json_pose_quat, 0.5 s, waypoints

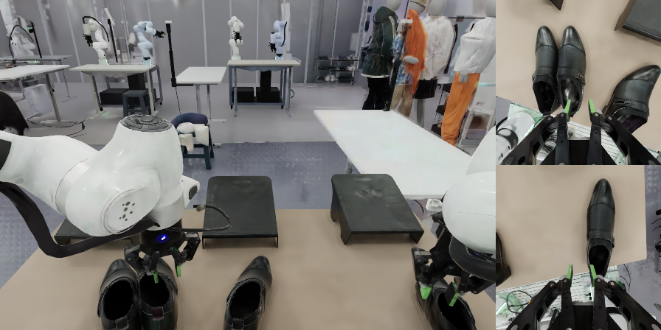R 315 -367 138, 9 3 -100, -26 -96 -5, 39. L 371 158 138, 17 7 -98, 37 -93 0, 40. Camera -93 -1 600, 91 -1 -42, -1 -100 0
{"right": {"position": [0.315, -0.367, 0.138], "rotation": [0.022, -0.990, 0.133, -0.042], "gripper": 0.039}, "left": {"position": [0.371, 0.158, 0.138], "rotation": [0.019, -0.978, -0.186, -0.089], "gripper": 0.040}}

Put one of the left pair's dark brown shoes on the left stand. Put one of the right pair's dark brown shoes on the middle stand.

{"right": {"position": [0.305, -0.378, 0.134], "rotation": [0.021, -0.989, 0.143, -0.037], "gripper": 0.040}, "left": {"position": [0.364, 0.150, 0.134], "rotation": [0.016, -0.977, -0.193, -0.084]}}
